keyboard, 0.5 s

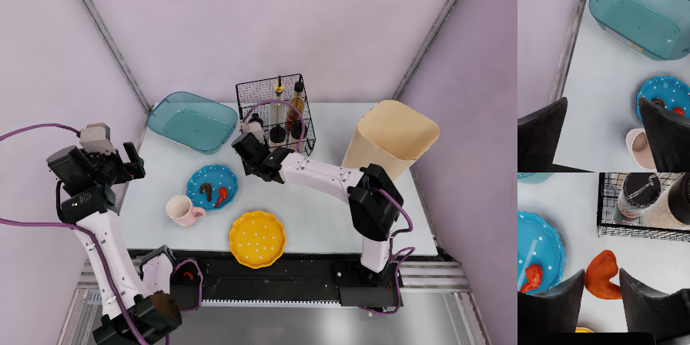R -33 712 468, -19 66 73, 96 -4 29, 41. L -396 576 383, -13 43 89, 99 0 14, 85. Camera 849, -2 86 51, 100 3 0

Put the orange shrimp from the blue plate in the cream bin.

R> d73 r45 w2 e4 x41
